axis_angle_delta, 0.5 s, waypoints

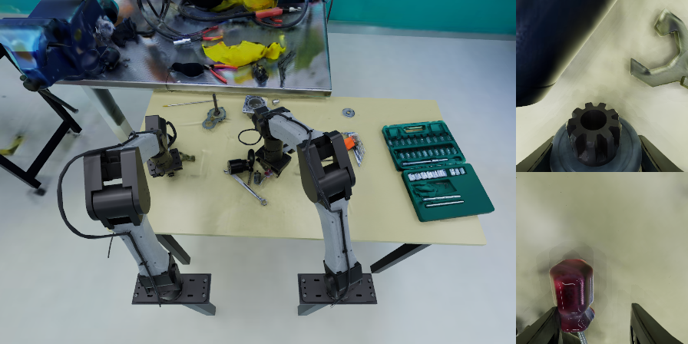R 370 -59 36, -6 -1 -100, -65 -76 5, 44. L 380 296 31, 24 10 -97, 34 -94 -2, 49. Camera -119 -14 845, 51 0 -86, 0 -100 -1

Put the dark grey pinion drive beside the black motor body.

right position: 0.9 0.5 -1.9; rotation: 0.29 -0.90 -0.33 2.5; gripper: 4.5
left position: -0.1 -0.2 -0.2; rotation: -0.66 0.56 -0.50 0.7; gripper: 0.5
